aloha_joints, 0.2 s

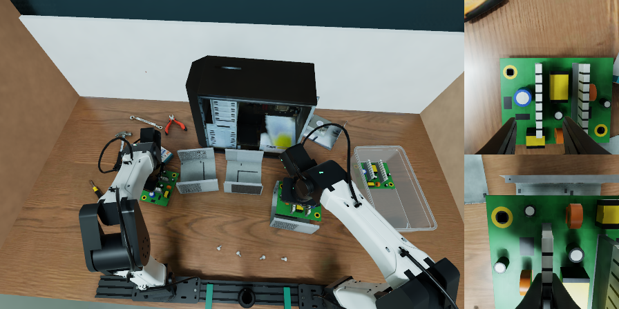R joints 29 87 73 -68 7 36, 269 -126 170, 21 -3 -98, -13 -99 0, 6. L joints 8 99 70 -54 -19 -68, 318 358 106, 6 34 -94, 98 -19 0, 32. Camera 6 48 870, 50 3 -87, 6 -100 0
[0.148, 1.734, 1.213, -0.934, -0.328, -1.195, 0.34, 0.514, 1.516, 1.281, -1.178, 0.127, 0.622, 0.07]

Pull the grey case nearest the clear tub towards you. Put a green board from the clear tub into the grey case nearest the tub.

[0.148, 1.734, 1.213, -0.934, -0.328, -1.195, 0.35, 0.485, 1.530, 1.256, -1.136, 0.096, 0.602, 0.01]
